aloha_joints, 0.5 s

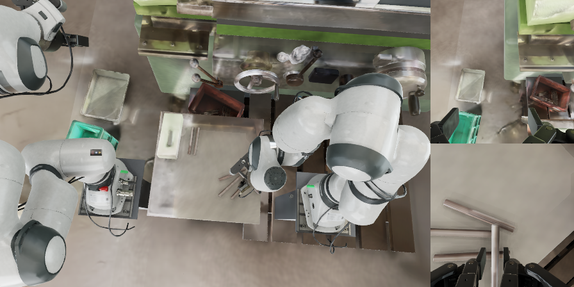R joints 66 16 5 -158 -114 173 137, 38 -125 54, 14 13 -98, 74 -67 1, 27. L joints 7 -63 3 -162 -2 127 10, 352 480 463, 48 0 -88, 0 -100 0, 89. Camera -140 7 1242, 26 1 -97, 8 -100 1
[0.128, -1.103, 0.053, -2.832, -0.038, 2.221, 0.177, 1.00, 1.161, 0.272, 0.096, -2.754, -1.983, 3.024, 2.383, 0.30]

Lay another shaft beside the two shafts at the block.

[0.128, -1.103, 0.053, -2.832, -0.038, 2.221, 0.177, 1.00, 1.135, 0.399, 0.122, -2.675, -2.137, 3.016, 2.537, 0.30]
